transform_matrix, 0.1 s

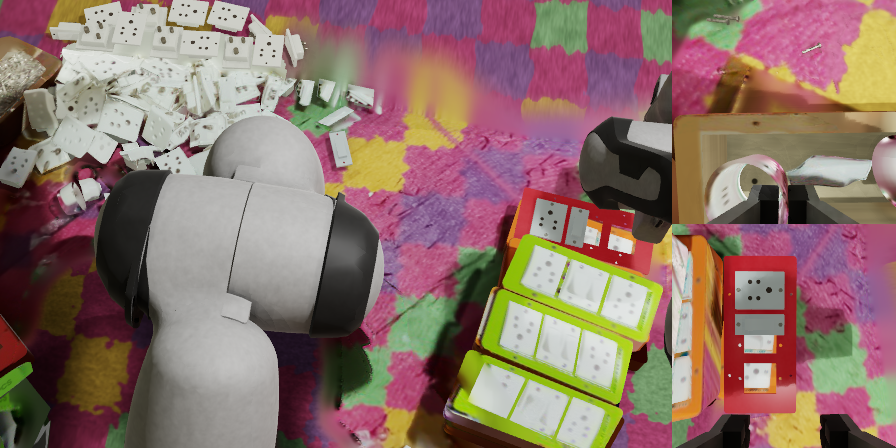R 624 -251 166, 0 0 -100, 99 -11 0, 39. L 494 244 49, -1 1 -100, 46 -89 -2, 5. Camera -14 59 1318, 41 6 -91, 15 -99 0
right matrix: 0.108 0.994 0.001 0.624 0.994 -0.108 -0.003 -0.251 -0.003 0.001 -1.000 0.166; gripper: 0.039
left matrix: 0.888 0.459 -0.014 0.494 0.459 -0.888 0.011 0.244 -0.007 -0.016 -1.000 0.049; gripper: 0.005

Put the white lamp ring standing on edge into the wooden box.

right matrix: 0.108 0.994 0.000 0.624 0.994 -0.108 -0.003 -0.252 -0.003 0.001 -1.000 0.166; gripper: 0.040
left matrix: 0.873 0.487 -0.005 0.498 0.487 -0.873 0.001 0.247 -0.004 -0.003 -1.000 0.040; gripper: 0.000
